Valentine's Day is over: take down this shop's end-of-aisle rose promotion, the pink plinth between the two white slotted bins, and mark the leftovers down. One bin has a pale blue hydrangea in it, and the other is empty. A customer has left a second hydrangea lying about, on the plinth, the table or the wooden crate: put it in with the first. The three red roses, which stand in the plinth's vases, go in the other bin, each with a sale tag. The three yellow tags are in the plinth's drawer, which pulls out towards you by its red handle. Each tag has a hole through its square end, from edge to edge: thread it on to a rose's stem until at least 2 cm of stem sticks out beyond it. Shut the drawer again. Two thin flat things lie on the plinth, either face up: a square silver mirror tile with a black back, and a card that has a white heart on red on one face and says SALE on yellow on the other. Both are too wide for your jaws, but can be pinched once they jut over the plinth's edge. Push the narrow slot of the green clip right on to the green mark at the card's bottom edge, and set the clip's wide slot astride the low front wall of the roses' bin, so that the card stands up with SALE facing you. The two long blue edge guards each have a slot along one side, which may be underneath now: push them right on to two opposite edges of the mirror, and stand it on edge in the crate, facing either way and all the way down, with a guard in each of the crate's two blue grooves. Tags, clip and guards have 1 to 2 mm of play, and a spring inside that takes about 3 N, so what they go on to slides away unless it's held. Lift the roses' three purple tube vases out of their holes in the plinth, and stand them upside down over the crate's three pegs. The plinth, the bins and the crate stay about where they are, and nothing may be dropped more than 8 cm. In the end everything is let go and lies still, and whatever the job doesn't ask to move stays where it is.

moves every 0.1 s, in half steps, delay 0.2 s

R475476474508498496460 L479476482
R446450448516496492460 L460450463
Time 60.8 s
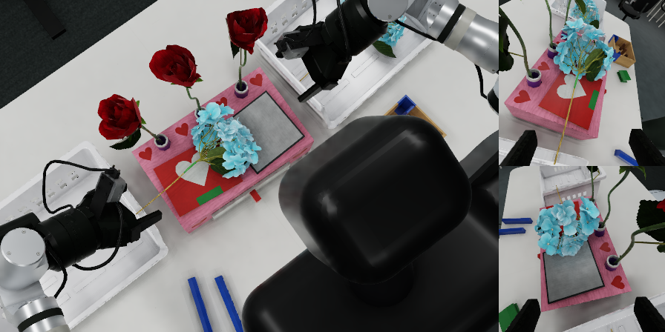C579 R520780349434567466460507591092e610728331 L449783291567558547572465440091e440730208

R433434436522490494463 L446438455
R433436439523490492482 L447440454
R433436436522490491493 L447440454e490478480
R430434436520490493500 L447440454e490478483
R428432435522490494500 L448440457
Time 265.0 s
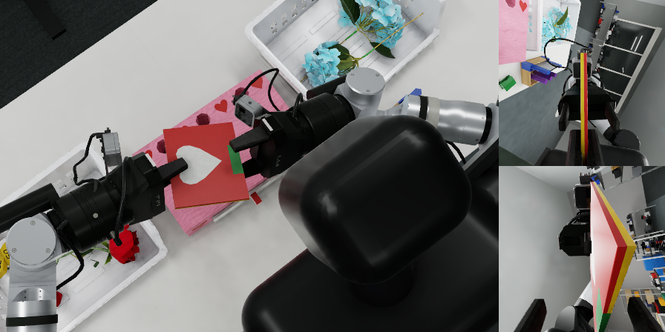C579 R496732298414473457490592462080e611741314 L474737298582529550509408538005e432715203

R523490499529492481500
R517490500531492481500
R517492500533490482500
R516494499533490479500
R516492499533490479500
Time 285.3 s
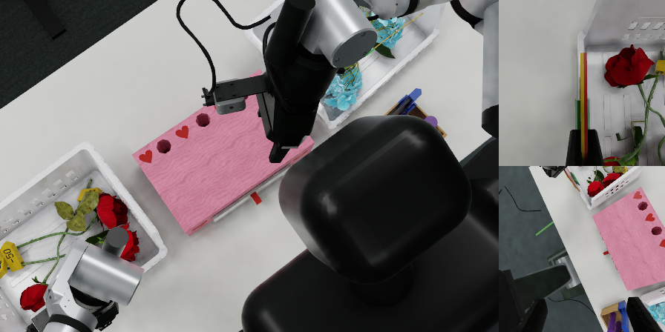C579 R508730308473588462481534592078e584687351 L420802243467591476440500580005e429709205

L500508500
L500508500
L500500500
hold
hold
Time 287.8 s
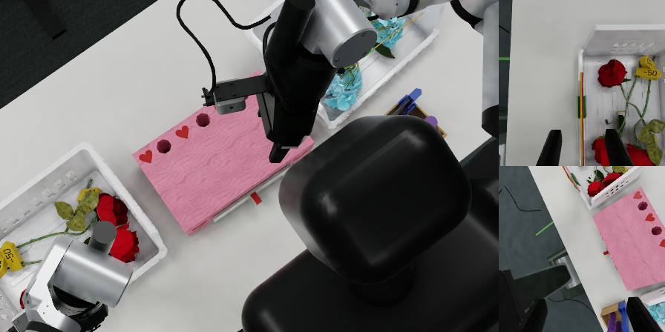C579 R508730308473588462481534592078e584687351 L420780243468591476440500580043e427694201

hold
hold
hold
hold
hold
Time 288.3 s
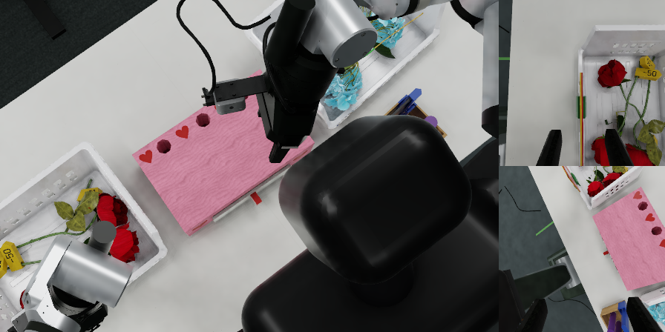C579 R508730308473588462481534592078e584687351 L420780243468591476440500580043e427694201

hold
hold
hold
hold
hold
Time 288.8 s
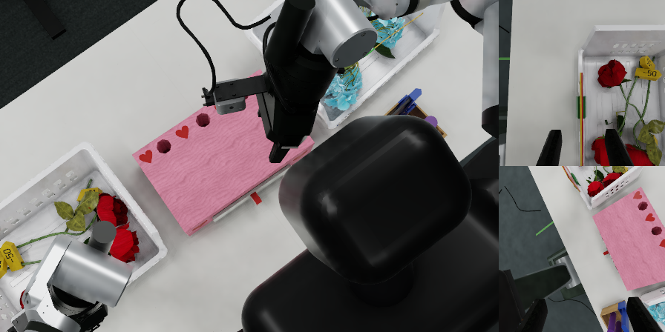C579 R508730308473588462481534592078e584687351 L420780243468591476440500580043e427694201

done
